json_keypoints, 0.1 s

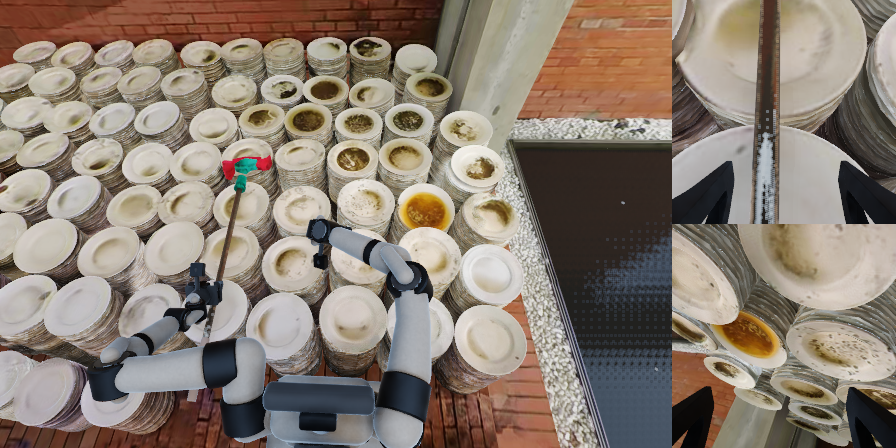R 527 -25 719, 34 -48 -81, 40 85 -34, 71. L 407 405 590, 73 -6 -68, -1 -100 9, 56. Camera -89 -35 1766, 54 2 -84, 3 -100 -1
{"right": {"points": [486.5, 32.5, 815.5, 508.7, -64.2, 734.1, 545.6, 13.2, 703.2]}, "left": {"points": [319.1, 413.2, 671.2, 406.9, 367.7, 593.3, 407.4, 443.2, 586.6]}}

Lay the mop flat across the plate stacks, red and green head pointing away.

{"right": {"points": [492.2, 35.5, 817.2, 516.7, -61.3, 736.5, 552.8, 16.7, 705.6]}, "left": {"points": [316.2, 417.7, 664.5, 405.3, 373.9, 587.3, 403.3, 449.1, 579.4]}}
